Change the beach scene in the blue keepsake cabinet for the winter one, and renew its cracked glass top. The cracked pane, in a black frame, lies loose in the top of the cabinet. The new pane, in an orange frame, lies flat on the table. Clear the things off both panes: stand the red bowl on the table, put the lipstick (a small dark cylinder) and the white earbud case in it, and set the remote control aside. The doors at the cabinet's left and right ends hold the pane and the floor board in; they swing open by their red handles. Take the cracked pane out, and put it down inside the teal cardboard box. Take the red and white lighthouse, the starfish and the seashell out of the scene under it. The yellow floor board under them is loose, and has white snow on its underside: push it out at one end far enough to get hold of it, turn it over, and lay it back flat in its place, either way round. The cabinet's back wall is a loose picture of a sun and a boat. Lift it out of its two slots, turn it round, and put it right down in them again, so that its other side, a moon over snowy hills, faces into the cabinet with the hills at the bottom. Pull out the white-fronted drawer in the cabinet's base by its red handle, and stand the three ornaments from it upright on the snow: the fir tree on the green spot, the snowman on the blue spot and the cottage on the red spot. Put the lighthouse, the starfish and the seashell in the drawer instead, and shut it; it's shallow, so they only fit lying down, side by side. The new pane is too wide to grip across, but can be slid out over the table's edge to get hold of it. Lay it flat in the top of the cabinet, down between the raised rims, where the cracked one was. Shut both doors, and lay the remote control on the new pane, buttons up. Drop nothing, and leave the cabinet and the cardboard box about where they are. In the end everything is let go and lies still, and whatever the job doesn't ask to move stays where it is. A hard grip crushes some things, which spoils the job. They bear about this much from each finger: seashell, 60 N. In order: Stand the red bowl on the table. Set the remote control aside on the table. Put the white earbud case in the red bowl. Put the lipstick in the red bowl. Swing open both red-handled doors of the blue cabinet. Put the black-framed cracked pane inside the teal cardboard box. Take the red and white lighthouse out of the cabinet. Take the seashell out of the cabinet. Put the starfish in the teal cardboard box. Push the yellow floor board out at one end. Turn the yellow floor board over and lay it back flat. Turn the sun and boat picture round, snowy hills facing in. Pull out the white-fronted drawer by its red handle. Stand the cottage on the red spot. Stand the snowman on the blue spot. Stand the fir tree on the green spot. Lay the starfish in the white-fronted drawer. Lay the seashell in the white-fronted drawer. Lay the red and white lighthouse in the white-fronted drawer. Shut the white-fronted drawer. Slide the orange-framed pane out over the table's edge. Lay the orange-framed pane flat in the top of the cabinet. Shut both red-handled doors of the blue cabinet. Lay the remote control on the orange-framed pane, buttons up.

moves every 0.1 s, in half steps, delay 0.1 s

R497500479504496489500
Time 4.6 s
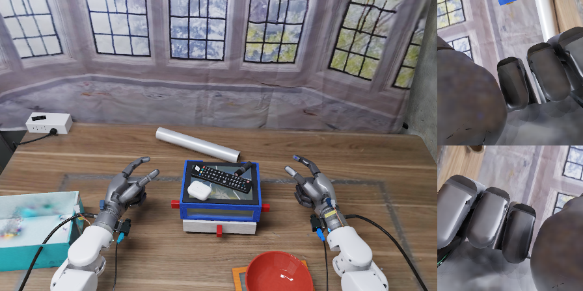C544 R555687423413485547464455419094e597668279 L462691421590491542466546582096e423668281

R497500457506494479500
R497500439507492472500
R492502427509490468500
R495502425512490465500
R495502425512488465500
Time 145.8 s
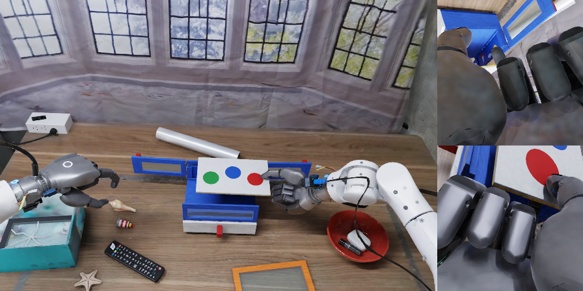C544 R536691416407503536498400505005e608645306 L439680392530591527533463587031e390638275

R500554497
R499558499
R499562496
R500558497
R500554497
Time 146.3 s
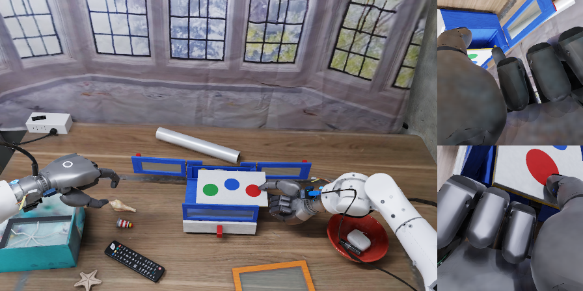C544 R536704417407504536497400506005e605647307 L439680392530591527533463587031e390638275

R500544497
R500532497
R500518500499500499522
R500506500499500499522
R500502500499500499513
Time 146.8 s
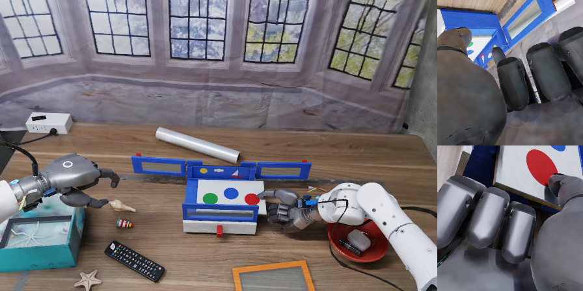C544 R536711416407505536497400506013e603648308 L439680392530591527533463587031e390638275

R501504499
hold
R500502497
hold
R519502497504500502500
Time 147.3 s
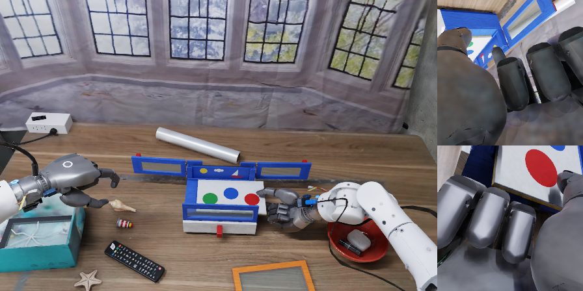C544 R536712417407506536497400507021e603648307 L439680392530591527533463587031e390638275

R536500498508500503500
R541494495508502503500
R530482495507502505500
R506474495505500503500
R492476497
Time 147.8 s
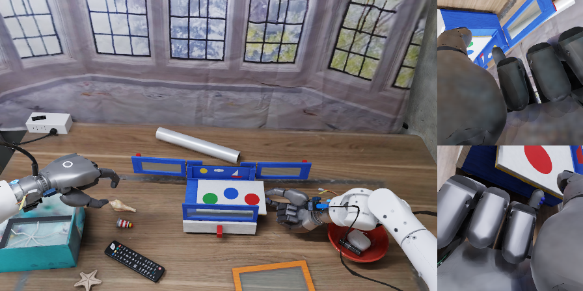C544 R542709416407501536500400501021e607648304 L439680392530591527533463587031e390638275

R480484499
R479494500
R479498500
R484496500
R489496502
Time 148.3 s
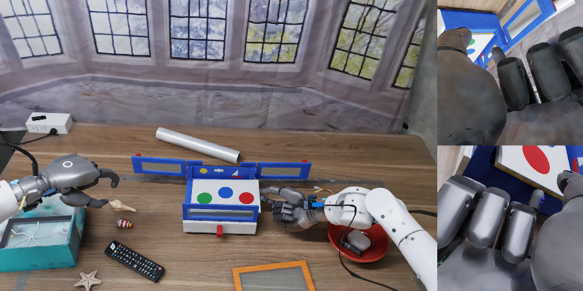C544 R538707415407500536500400500021e606649304 L439680392530591527533463587031e390638275

R486498502
R483498502
R482498500
R486498499
R492498499
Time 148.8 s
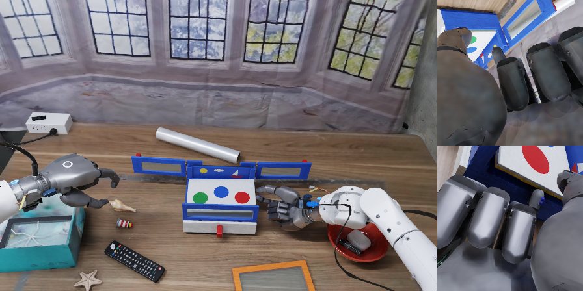C544 R535707416407500536500400500021e605650304 L439680392530591527533463587031e390638275

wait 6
R501500499
R507502499
R510504499
R513506499
R518504500
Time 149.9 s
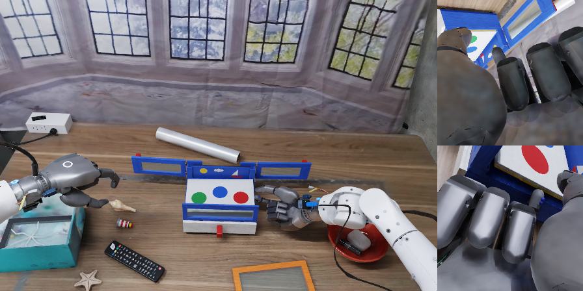C544 R535707416407499536501400500021e605650304 L439680392530591528533463587031e390638275

R523500499
R513500499
R501500501
R496500501
R493500501
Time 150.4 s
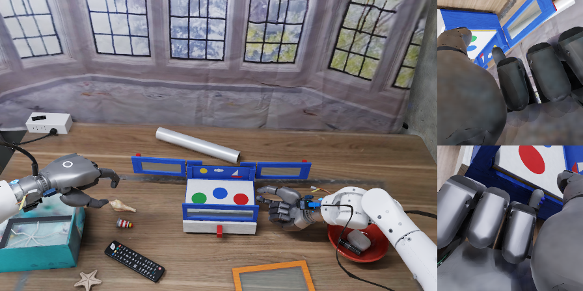C544 R536707415407500536500400500021e606649304 L439680392530591528533463587031e390638275

R490500501
R493500501
hold
hold
hold
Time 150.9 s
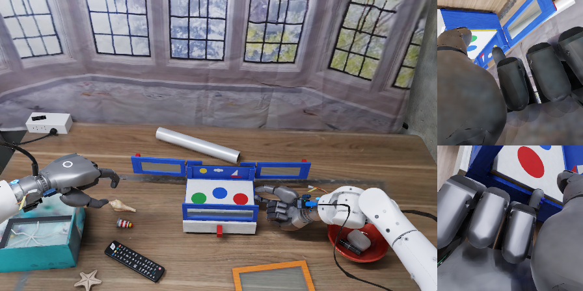C544 R535707416407500536500400500021e605650304 L439680392530591528533463587031e390638275

hold
R510498499 L519504510499496501500
R523496499 L539506519497494505500
R530496498 L561508523495494507500
R535498501 L571510528497492508500
R531498502 L575508533497492508500
R523502501 L576506531497492508500
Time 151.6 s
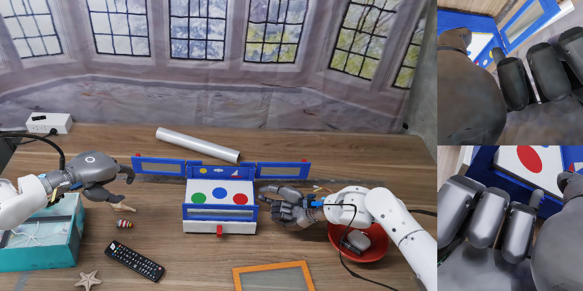C544 R538706415407499536501400500021e607649303 L449683398522594526529468590031e393642277

R515502502 L575504533497492508500
R511500501 L577502533497492505500
R511500501 L554498522
R510500502 L554500522498496504500
R506502500 L556508530495490510500
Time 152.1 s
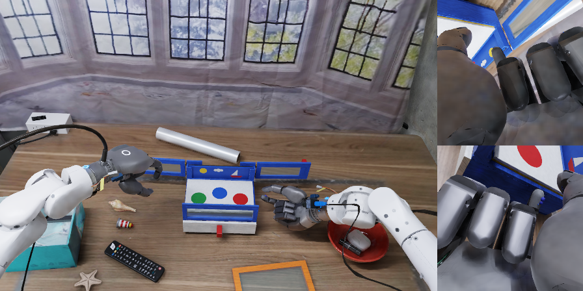C544 R540706415407499536501400500021e607648303 L463685406514596524523473593031e400649284

R503502500 L579506532497492508500
L558498520
L557500522498496504500
L558506532497490508500
L579506532495492507500
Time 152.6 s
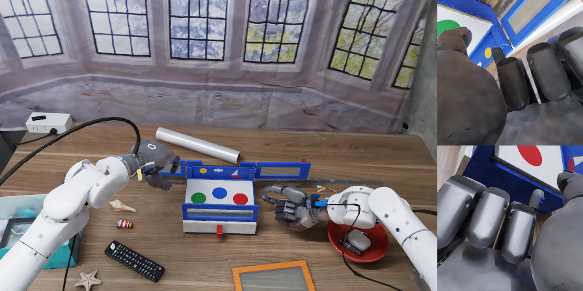C544 R540706415407500536500400500021e607648303 L476687413504597522517477596031e409654293

L555502520497496503500
L552502523497496505500
L555510532495490510500
L577508533495492507500
L557504522498496504500
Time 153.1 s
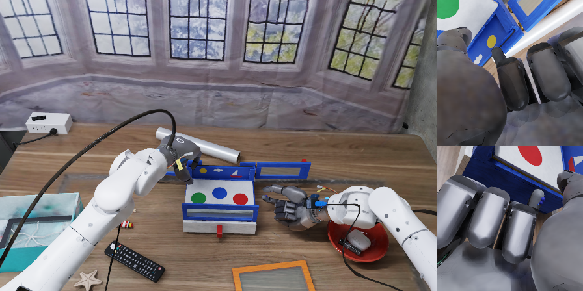C544 R540706415407500536500400500021e608648303 L492690421496598518511482598031e424655305

L551504521497494505500
L555510529495490510500
L575508533495492510500
L554502522497496505500
L547502523497496505500
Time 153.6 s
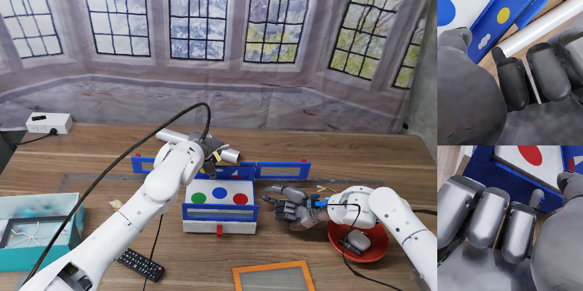C544 R540706415407500536500400500021e608648303 L503692426489598515506486599031e438654314

L544508525498492507500
L551506521497494505500
L544506517497496505500
L530502519497496505500
L525502513498496504500
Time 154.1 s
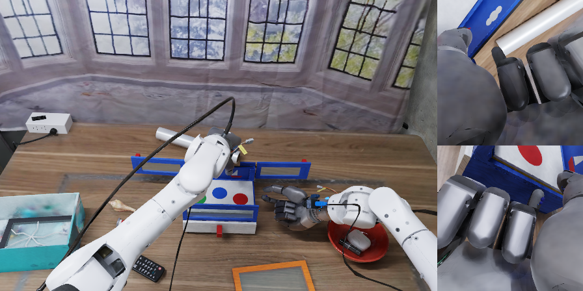C544 R540706415407500536500400500021e608648303 L513694431484598512501488599031e451649320

L519500512
L516502509500498503500
L512502508
L515500508500498503500
L514502506
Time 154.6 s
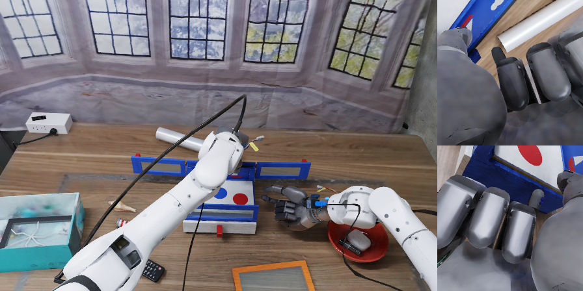C544 R540706415407500536500400500021e608648303 L518695434481598510498489599031e457646322

L514500506500498503500
L507500505
L503498503
hold
hold
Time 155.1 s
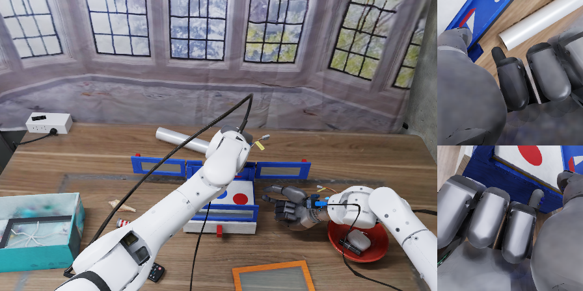C544 R540706415407500536500400500021e608648303 L520695435480597510497489599031e461644323

hold
L499510501
L499522501
L500528500
L503528497
L503524497
L502516496
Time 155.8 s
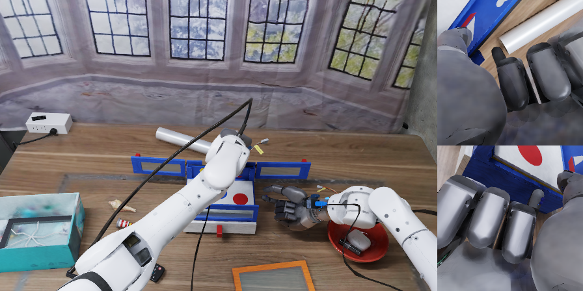C544 R540706415407500536500400500021e608648303 L520699435480597511497489599031e462644323

L502514496
L501516499
L500520497
L502518496
L502512496497502500468
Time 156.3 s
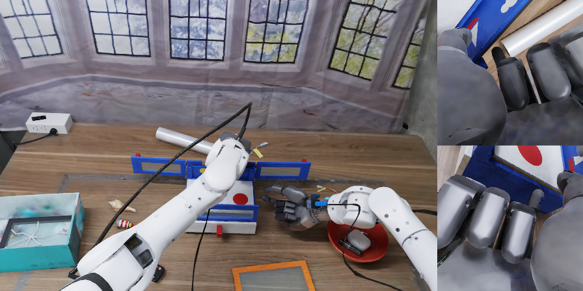C544 R540706415407500536500400500021e608648303 L519702436480597510497489599031e463644323

L503506497497502500468
hold
hold
hold
hold
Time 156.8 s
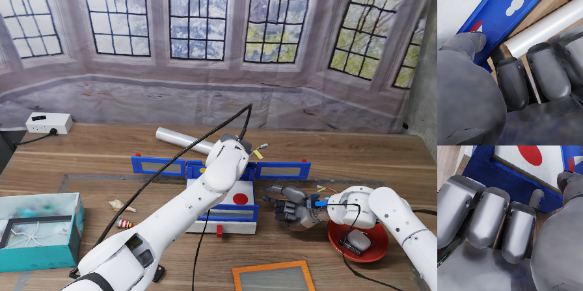C544 R540706415407500536500400500021e608648303 L520703435480597510498490599005e463644323

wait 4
L500484500
L500466500
L500450500
L501446501
L500446503
L498444504
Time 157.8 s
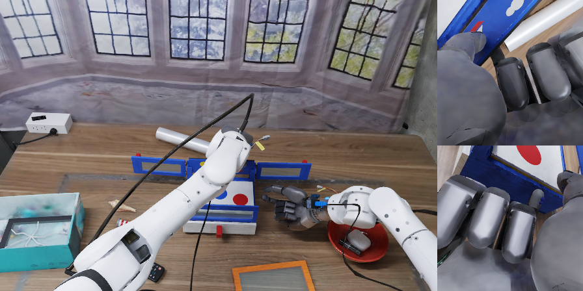C544 R540706415407500536500400500021e608648303 L520695435480597509498490600005e461643324

L500432503503500500498
L500422503
L498438504
L505456503513498512498
L513470497521498524498
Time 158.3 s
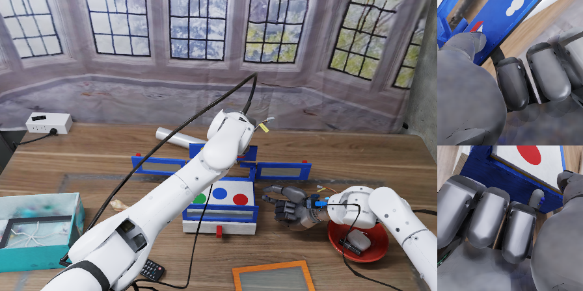C544 R540706415407500536500400500021e608648303 L520680435478597511498488599005e460640326

L532482488524504527498
L535490485525504528498
L528496483525504528498
L529500482525506526498
L524502482525508526498
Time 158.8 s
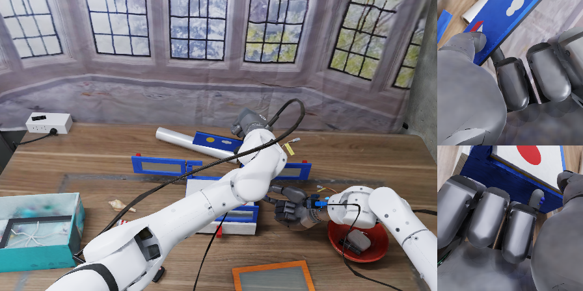C544 R540706415407500536500400500021e608648303 L525675433454582535505463593005e465641324

L522506480525508526498
L521506479527510524498
L520506477527512524498
L514508474526516523498
L509510474524516521498
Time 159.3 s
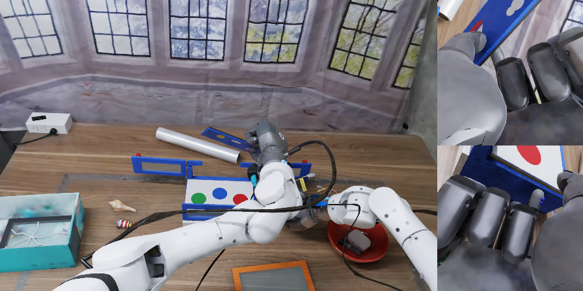C544 R540706415407500536500400500021e608648303 L530674429444561556522445581005e466645321

L505510472524518521498
L505510469523522520498
L498510467520526520498
L494510466519526518498
R502480511510496496500 L489510464516528518498
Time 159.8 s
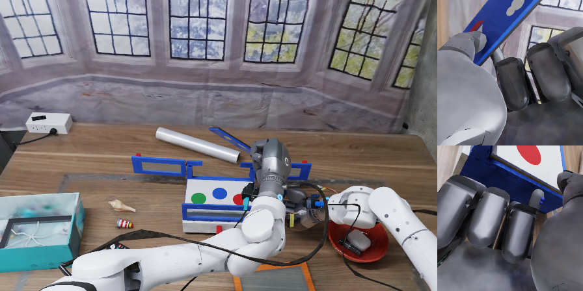C544 R540706415407500536500400500021e608648303 L531673422449534579548435559005e452649319

R503460521520494493500 L487510461513532518498
R501438528529490488500 L481508461509532519498
R498430528533486486500 L478504463507532517498
R496452517520490493500 L484498479504520510498
R494454514519492491500 L480500478499520511498
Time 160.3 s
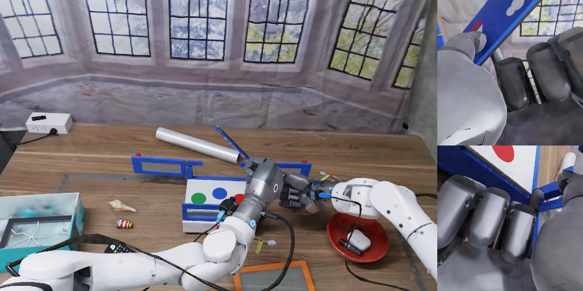C544 R542695421404502530492402480021e610645303 L529675413467522592569439539005e434648318

R493444517528488486500 L482496468499530514498
R493426519532484485500 L470496463496532517498
R491424516532484485500 L464496465495530518498
R488428511534484484500 L467492465493532519498
R485430508534484484500 L465492467492530521498
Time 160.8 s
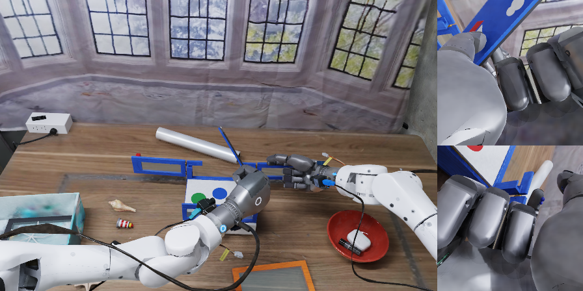C544 R541681425402509520483412455021e614641304 L525676404490524597584451521005e415637316

R483434502531482483505 L464488468489528521498
R480436499529482485505 L465484470489526521498
R486460499519490491500 L475482484495514512498
R486466496516490491500 L478484490494512511498
R486468494516488488500 L481494479491516514498
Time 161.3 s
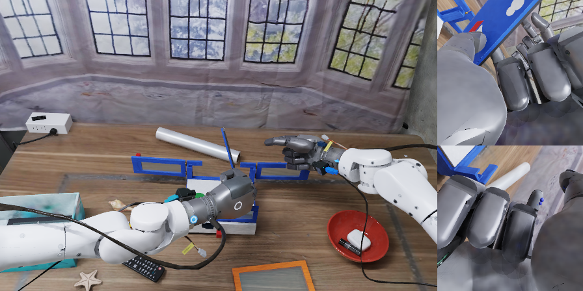C544 R539667426402518511479428434025e617636304 L518675397506533594594466506005e402623313

R486462496518490490500 L477488486494514514498
R489474496512494495500 L485488495497508508498
R489484494509494495500 L488490495497506508498
R491486492510492494500 L488494489494506508498
R490482495509494495500 L489492491495506507498
